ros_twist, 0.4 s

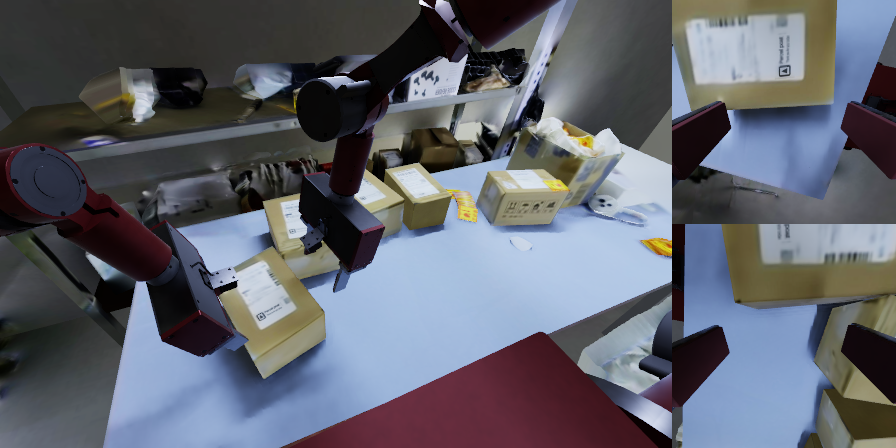R 416 -128 151, 0 21 -98, 98 22 5, 92. L 375 48 157, 12 -24 -96, -97 -22 -7, 92. Base. Head -22 42. Camera 90 -22 556, 70 -27 -67, -37 -93 0

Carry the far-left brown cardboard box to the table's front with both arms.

right_twist: {linear: {x: 0.014, y: 0.010, z: 0.004}, angular: {x: 0.03, y: 0.04, z: 0.03}}
right_gripper: {position: 0.092}
left_twist: {linear: {x: 0.008, y: 0.019, z: 0.003}, angular: {x: -0.01, y: 0.03, z: 0.03}}
left_gripper: {position: 0.092}
cmd_vel: {linear: {x: 0.000, y: 0.000}, angular: {z: 0.000}}
head: {pan: 0.00, tilt: 0.00}
